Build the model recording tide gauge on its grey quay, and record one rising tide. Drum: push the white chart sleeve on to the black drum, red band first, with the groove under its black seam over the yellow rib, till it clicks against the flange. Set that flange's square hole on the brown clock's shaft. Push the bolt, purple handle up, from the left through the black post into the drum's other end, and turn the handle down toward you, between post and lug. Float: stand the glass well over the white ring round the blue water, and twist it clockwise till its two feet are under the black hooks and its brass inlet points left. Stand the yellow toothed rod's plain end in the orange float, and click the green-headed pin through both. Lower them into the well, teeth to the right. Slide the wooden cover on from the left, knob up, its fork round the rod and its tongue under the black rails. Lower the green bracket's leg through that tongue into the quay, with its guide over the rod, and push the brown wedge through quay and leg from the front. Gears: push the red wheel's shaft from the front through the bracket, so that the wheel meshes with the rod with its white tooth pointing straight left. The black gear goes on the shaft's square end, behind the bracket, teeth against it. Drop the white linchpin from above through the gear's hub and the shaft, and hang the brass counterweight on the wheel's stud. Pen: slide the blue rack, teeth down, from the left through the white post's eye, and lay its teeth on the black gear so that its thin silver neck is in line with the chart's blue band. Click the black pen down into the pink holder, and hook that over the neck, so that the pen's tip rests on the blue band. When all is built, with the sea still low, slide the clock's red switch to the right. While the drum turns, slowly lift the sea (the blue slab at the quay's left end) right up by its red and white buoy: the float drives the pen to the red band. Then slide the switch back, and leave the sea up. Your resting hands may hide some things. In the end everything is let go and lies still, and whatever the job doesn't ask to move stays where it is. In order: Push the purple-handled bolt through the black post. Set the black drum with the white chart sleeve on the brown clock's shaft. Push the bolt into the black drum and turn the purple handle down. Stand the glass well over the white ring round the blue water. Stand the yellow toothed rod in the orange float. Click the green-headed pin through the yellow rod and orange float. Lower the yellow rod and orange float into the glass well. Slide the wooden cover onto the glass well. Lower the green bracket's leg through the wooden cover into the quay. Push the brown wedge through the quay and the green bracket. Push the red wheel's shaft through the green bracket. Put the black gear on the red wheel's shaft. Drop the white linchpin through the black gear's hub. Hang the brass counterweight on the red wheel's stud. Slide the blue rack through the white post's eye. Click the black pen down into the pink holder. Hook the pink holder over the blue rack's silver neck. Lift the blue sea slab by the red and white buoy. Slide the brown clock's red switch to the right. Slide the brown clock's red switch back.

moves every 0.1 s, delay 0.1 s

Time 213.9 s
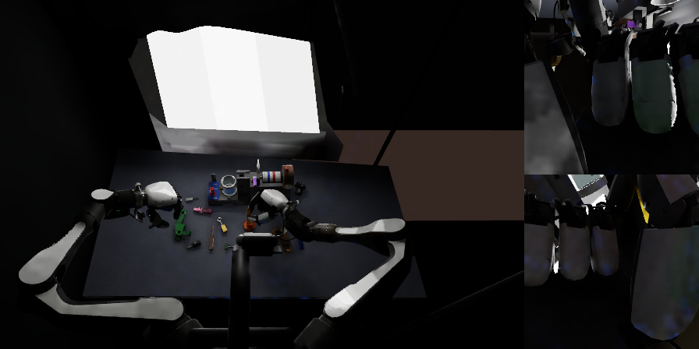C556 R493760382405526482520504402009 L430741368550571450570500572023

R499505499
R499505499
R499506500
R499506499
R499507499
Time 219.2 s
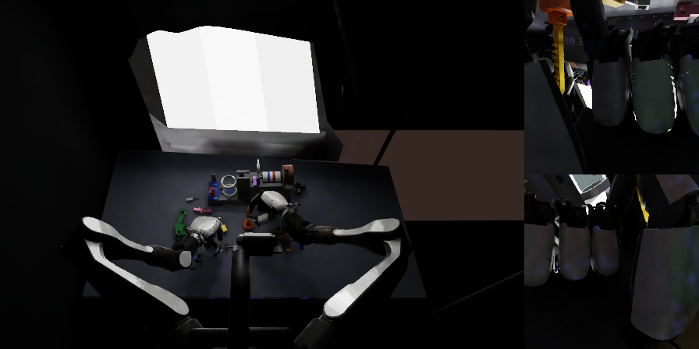C556 R492762383404522484518506402009 L468779362576565497500504600025

R500502499 L510506498
R500502499 L508505499
R500502499 L508505499500499499496
R501502499 L508505499
R501502499 L505506498500500500491
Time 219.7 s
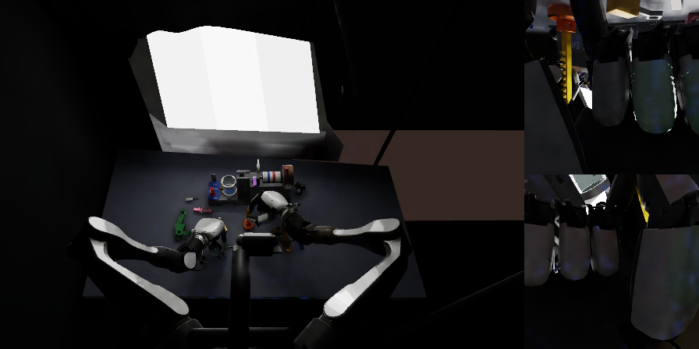C556 R492762383404522484518506402009 L471781362577564498500504600025

R500502499 L503507497499501500491
R501502499 L501504498500501500485
R500502499 L500502499500500500488
R500502499 L500502499499500500493
R501502499 L501501499499500500494
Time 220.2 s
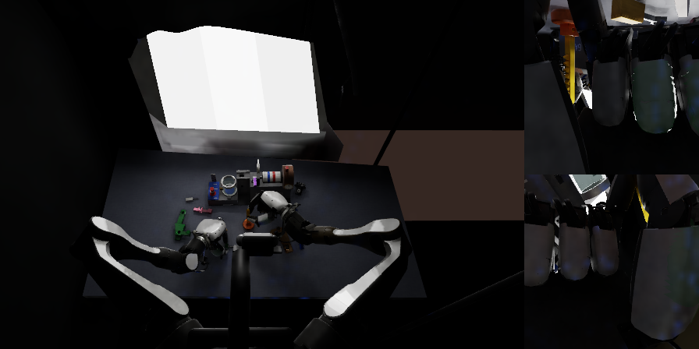C556 R492762383404522484518506402009 L472782362577564498500503600017

R500502499 L501501499500500500494
R500502499 L501501499
R501502499
R501502499
R501502499
R501502499
R501502499
R500502499
R501502499
R500502499 L500487501498500499490
R500502499 L499474501497501499490
R501502499 L504471500487505493490
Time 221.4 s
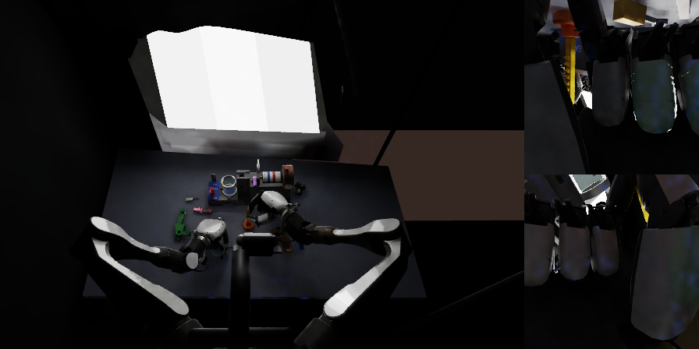C556 R492762383404522484518506402009 L473781361577563495501507600017

R500502499 L504472505480506487490
R500502499 L499470504476507486490
R501502499 L495466502475507487490
R501502499 L492457496473506486490
R500502499 L491451492472506484490
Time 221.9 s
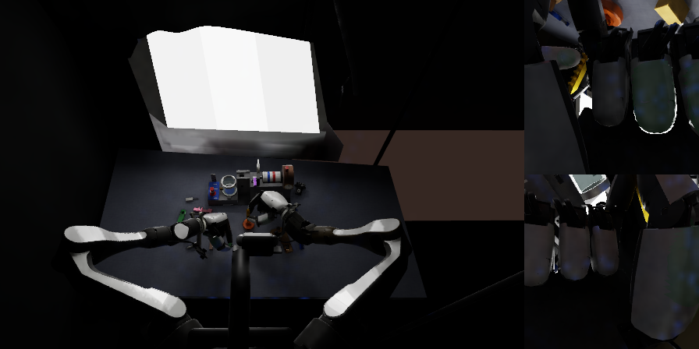C556 R492762383404522484518506402009 L476767357586536463519544588017

R501502499 L487456490477506488490
R501502499 L488461491480505490490
R500502499 L491478495490504495490
R501502499 L495492501498501498490
R500502499 L498498502
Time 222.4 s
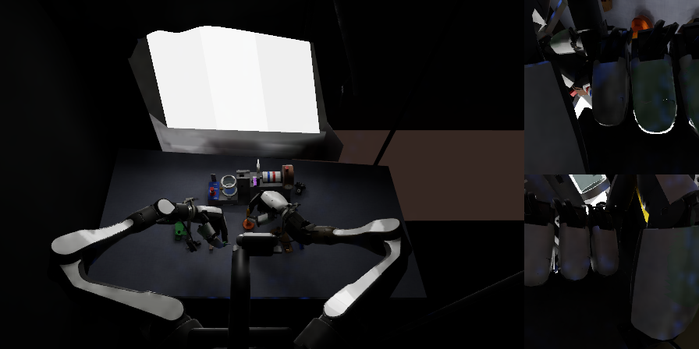C556 R492762383404522484518506402009 L473751352585507448535566566017

R501502499 L499499501
R501502499
R500502499
R500502499
R501502499
R501502499
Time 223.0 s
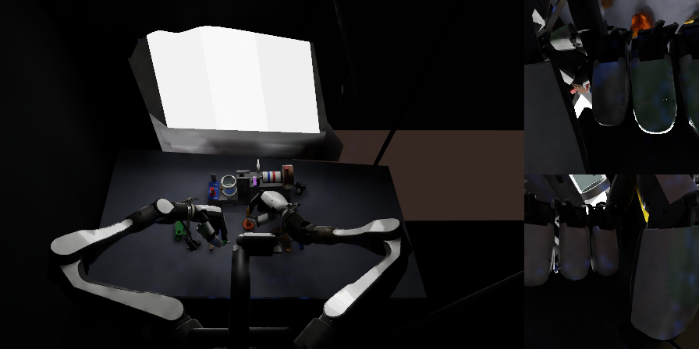C556 R492762383404522484518506402009 L472751353586506449535566567017

R501502499
R500502499
R500502499 L504508506505498502490
R501502499 L509516513510497503490
R500502499 L516526524517493505490
R501502499 L522531532522489507490
R501502499 L523535535525486510490
R500502499 L521537536527485513490
